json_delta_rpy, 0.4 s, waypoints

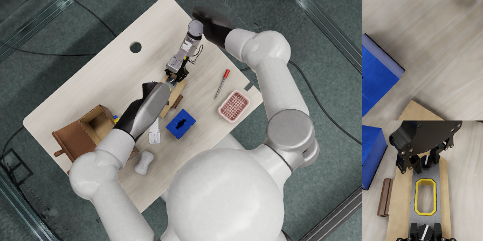R 389 -162 35, -21 73 -65, 96 28 0, 22. L 358 -54 37, 0 0 -100, 64 77 0, 27. Camera 182 -22 1421, 5 -4 -100, -67 -74 0

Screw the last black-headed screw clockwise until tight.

{"right": {"position": {"x": 0.1, "y": 0.0, "z": 0.0}}, "left": {"position": {"x": 0.2, "y": 0.4, "z": 0.8}, "rotation": {"roll": 0.0, "pitch": -0.4, "yaw": 33.6}, "grip": 0.39}}
